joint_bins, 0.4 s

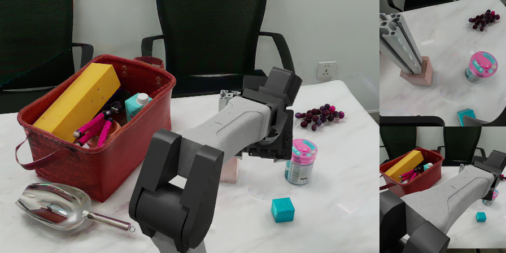R joints -60 76 63 -37 -18 -18, 199 -270 159, 57 -39 -72, -57 -82 -2, 66. Camera -408 224 821, 70 -38 -60, -48 -88 0

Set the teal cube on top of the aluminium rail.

89 137 112 128 96 78 226
